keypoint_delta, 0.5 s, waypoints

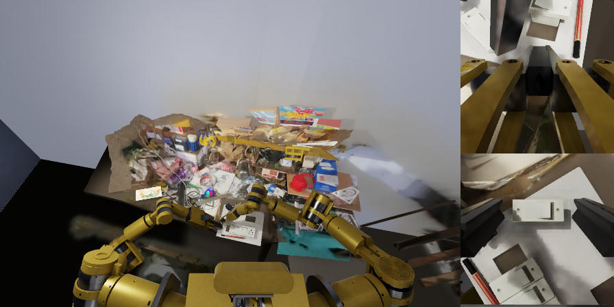R -12 1159 542, -32 89 31, 69 -1 72, 71. L -45 1176 480, 67 74 2, 3 0 -100, 0. Camera 1198, 1 75 66, 100 -1 0

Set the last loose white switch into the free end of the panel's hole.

R498509503501499498500500498 L500500500
